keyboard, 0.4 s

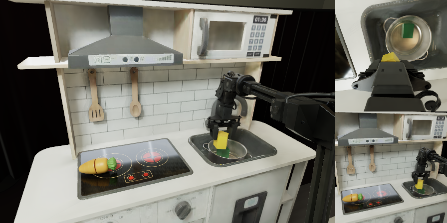R 164 287 544, -1 100 1, 98 1 21, 38. Camera 351, 1 38 93, 100 -3 0

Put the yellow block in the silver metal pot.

> d32 f31 w19 e1 x15
